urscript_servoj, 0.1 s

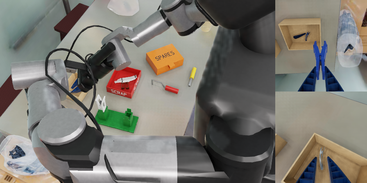R joints -61 -32 77 -53 -49 17 -61, 574 -82 26, 60 34 -72, 49 -87 0, 19. L joints -87 40 -82 -67 -100 -63 42, 540 122 157, 26 -2 -97, 4 100 -1, 14. Camera 85 414 937, 22 -53 -82, -92 -38 0
servoj([-1.0653, -0.5546, 1.3483, -0.9169, -0.8517, 0.2928, -1.0616]) # right
rq_move(207) # right
servoj([-1.5120, 0.6908, -1.4279, -1.1651, -1.7406, -1.1076, 0.7264]) # left
rq_move(220) # left

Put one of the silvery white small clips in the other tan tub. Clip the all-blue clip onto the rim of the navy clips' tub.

rq_move(203) # right
rq_move(223) # left
